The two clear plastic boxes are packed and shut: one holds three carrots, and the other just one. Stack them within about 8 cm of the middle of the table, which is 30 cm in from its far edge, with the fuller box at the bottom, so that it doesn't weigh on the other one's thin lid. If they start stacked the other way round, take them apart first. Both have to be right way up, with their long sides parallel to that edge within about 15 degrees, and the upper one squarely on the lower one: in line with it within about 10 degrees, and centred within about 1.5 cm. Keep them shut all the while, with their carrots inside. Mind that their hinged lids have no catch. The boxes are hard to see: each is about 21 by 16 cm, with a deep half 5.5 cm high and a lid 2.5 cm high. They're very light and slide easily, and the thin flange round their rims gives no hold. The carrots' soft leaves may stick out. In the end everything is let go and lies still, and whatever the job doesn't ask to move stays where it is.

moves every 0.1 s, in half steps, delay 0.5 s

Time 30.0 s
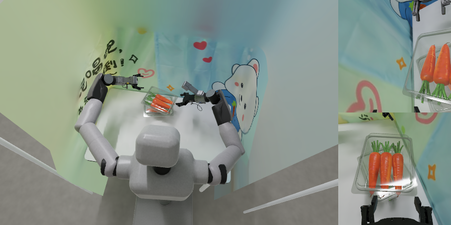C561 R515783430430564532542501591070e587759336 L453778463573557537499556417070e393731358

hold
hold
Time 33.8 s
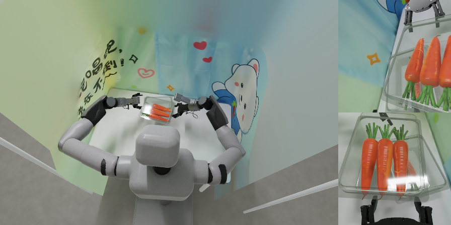C561 R505797413432571516523500597070e589761333 L452793430566562542510549413070e372732332

R492516460500488494500 L491516438486496497500
R493512470500492496500e514486499 L494514454490496498500
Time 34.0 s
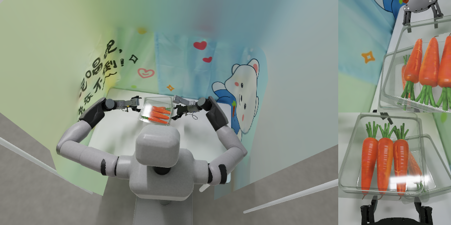C561 R505798411432572515521500598070e590760333 L451793427565563541510547412070e371731330

R493518470500492496500e512486499 L494520456490496498500
R495524466500488494500 L496526444486496499500
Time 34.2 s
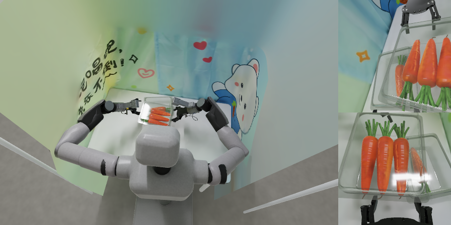C561 R504798407433573512518500598070e591759332 L451794422565565540511543411070e369730327

R493518472500492496500 L494522458490498500500
R495528482500494498500 L499528474494498498500
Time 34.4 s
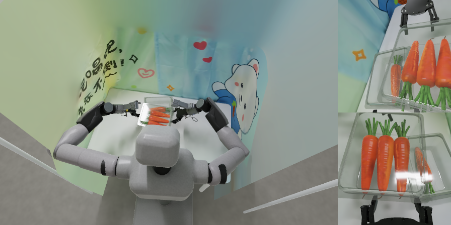C561 R504799403434575509513500599070e592758332 L450796415565567537513538409070e368728323

R495540486 L499536478
R495540484498496498500 L499538476494498498500
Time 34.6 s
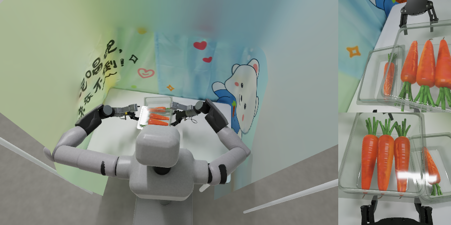C561 R503801401435575507511500599070e593757331 L449797412564567536514536408070e367727321

R496534490e500500500 L499532488
R498530498e500498502 L500526498
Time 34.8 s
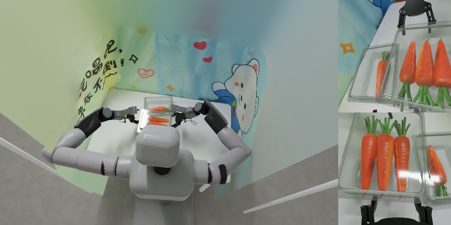C561 R502803397436577504507500600070e593757331 L448800406564569534515531406070e366726319

R500526500 L504522500
R500520500 L504518500
